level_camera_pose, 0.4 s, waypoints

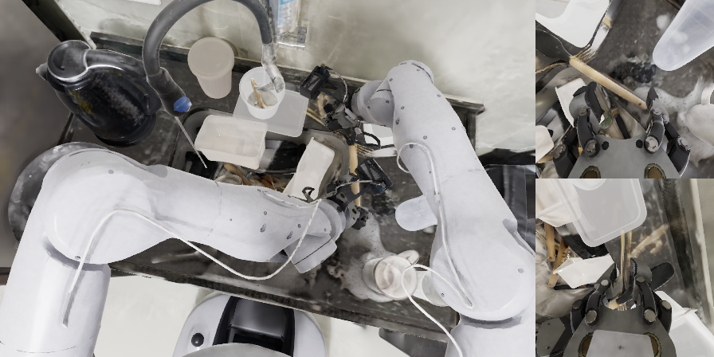R 147 710 349, -36 90 26, 59 1 81, 21. L 208 701 149, 61 67 42, 57 0 -82, 76. Camera 859, 0 96 26, 100 0 0
R537678337464590526559501581021 L552675287561567542557500418076

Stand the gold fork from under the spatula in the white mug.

R535684338464590526558500581021 L553682288561567542557500418077
